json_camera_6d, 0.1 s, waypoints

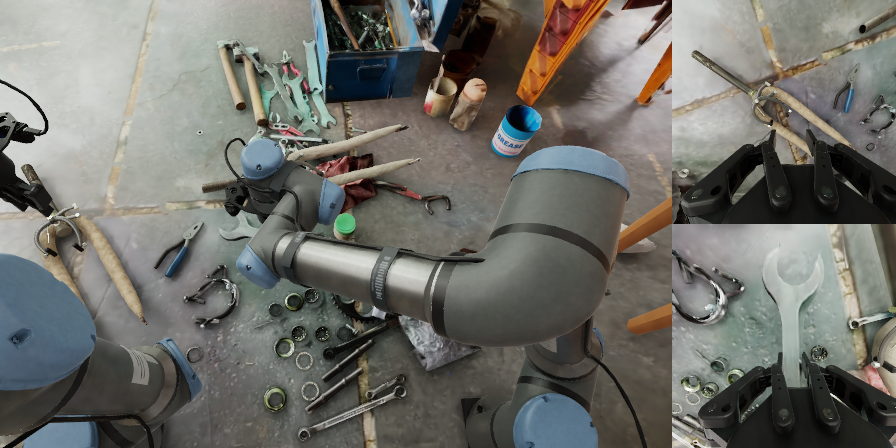R -139 31 944, -4 48 88, 26 -84 47, 30. L -612 -32 786, -3 48 88, 97 22 -8, 48. Camera 880, 4 -47 -88
{"right": {"position": [-0.139, 0.031, 0.944], "rotation": [-0.966, -0.242, 0.093, 0.257, -0.844, 0.470], "gripper": 0.030}, "left": {"position": [-0.612, -0.032, 0.786], "rotation": [0.234, -0.848, 0.475, 0.972, 0.221, -0.083], "gripper": 0.048}}

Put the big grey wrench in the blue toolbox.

{"right": {"position": [-0.139, 0.020, 0.926], "rotation": [-0.964, -0.247, 0.094, 0.262, -0.843, 0.470], "gripper": 0.000}, "left": {"position": [-0.613, -0.032, 0.786], "rotation": [0.231, -0.849, 0.475, 0.972, 0.219, -0.081], "gripper": 0.048}}
